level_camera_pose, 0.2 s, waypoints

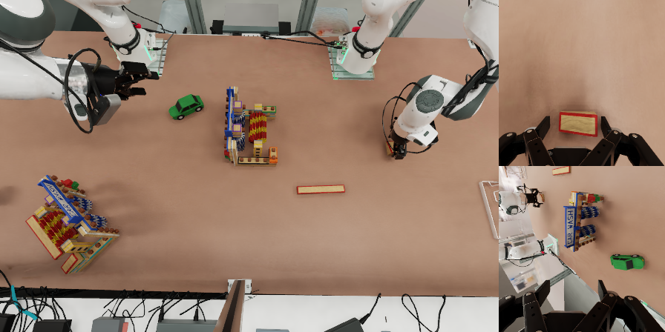R -282 562 440, 59 66 45, -71 70 -9, 82. L 614 921 399, 27 96 0, -5 1 -100, 88. Camera 935, 0 95 32, 100 0 0
R429641360559566545429570491082 L653730350527596500495501400088

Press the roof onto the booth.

L653731349526597499495500400088
